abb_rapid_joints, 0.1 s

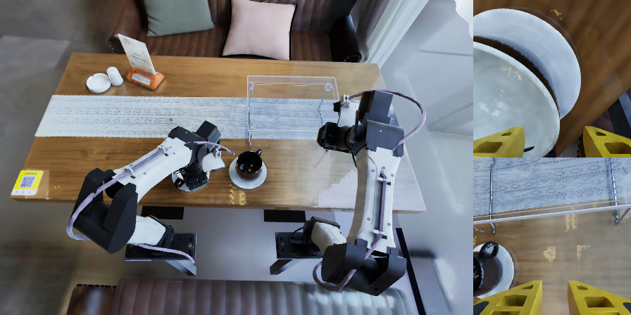R joints -16 60 67 -66 -16 -4, 250 -251 239, 55 14 -82, -6 -98 -21, 15. L joints -32 78 50 -61 -8 30, 197 138 79, 9 11 -99, -88 -46 -13, 37. Camera -152 22 873, 47 -3 -88, -1 -100 2
T_ROB_R: MoveAbsJ [-15.8,60.3,67.3,-66.0,-16.4,-4.3], vmax, fine, tool0;
T_ROB_R: g_MoveTo 15.4;
T_ROB_L: MoveAbsJ [-31.6,78.3,50.4,-61.1,-7.8,30.5], vmax, fine, tool0;
T_ROB_L: g_MoveTo 37.5;

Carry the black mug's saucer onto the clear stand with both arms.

T_ROB_R: MoveAbsJ [-19.4,55.7,55.9,-61.6,-28.0,-2.1], vmax, fine, tool0;
T_ROB_R: g_MoveTo 14.3;
T_ROB_L: MoveAbsJ [-34.0,74.5,55.0,-64.7,-8.4,31.1], vmax, fine, tool0;
T_ROB_L: g_MoveTo 37.6;
